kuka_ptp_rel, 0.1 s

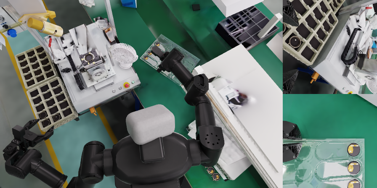R joints -67 -12 69 -40 -28 54 36, 612 -150 21, 20 21 -96, 71 -70 0, 5. L joints 21 23 67 -109 -4 28 -95, 268 556 215, 71 -40 -58, -49 -87 0, 92. Camera -22 29 1366, 33 -2 -95, -11 -99 -2

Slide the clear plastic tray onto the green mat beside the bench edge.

R: PTP_REL {A1 0.91, A2 0.85, A3 -3.14, A4 -0.15, A5 -1.55, A6 1.01, A7 -4.35}
R: GRIP(0.0)
